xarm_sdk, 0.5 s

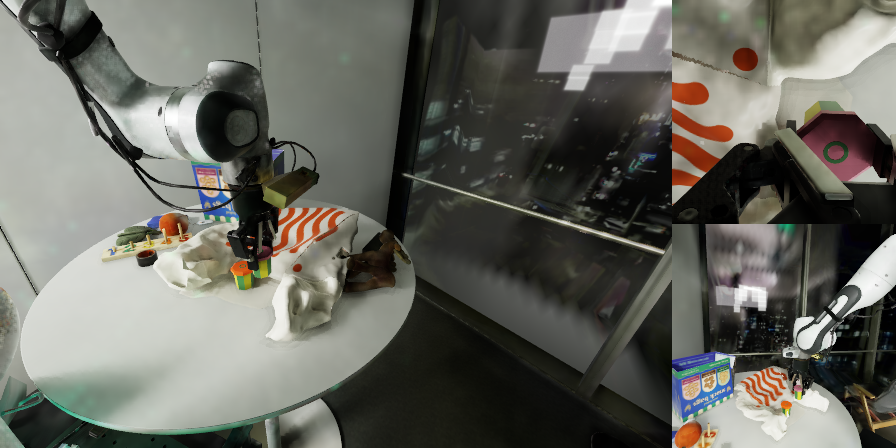R 425 6 106, 3 -2 -100, -100 -9 -2, 52. Camera 35 -318 426, 83 34 -44, 39 -92 3
arm.set_servo_cartesian([424.8, 6.0, 105.6, -178.6, -1.3, -84.8])
arm.set_gripper_position(508)

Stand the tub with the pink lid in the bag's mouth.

arm.set_servo_cartesian([434.6, 7.2, 101.9, -179.8, -0.3, -83.8])
arm.set_gripper_position(114)
